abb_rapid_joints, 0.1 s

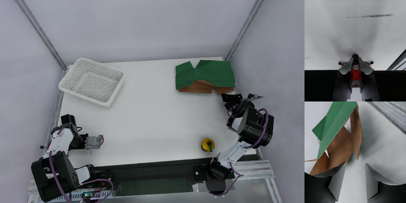R joints -32 108 33 59 -23 45, 410 -463 57, 95 -15 -26, -30 -60 -74, 45. L joints 19 75 36 -51 -2 109, 170 407 21, -2 3 -100, -100 1 2, 13. Camera -85 13 959, 48 -3 -88, -6 -100 0
T_ROB_R: MoveAbsJ [-32.2,107.6,32.9,59.3,-22.5,44.6], vmax, fine, tool0;
T_ROB_R: g_MoveTo 45.1;
T_ROB_L: MoveAbsJ [18.6,74.8,36.2,-50.8,-1.7,109.5], vmax, fine, tool0;
T_ROB_L: g_MoveTo 13.5;

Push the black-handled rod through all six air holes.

T_ROB_L: MoveAbsJ [19.6,76.2,37.2,-50.8,-1.3,110.1], vmax, fine, tool0;
T_ROB_L: g_MoveTo 0.0;
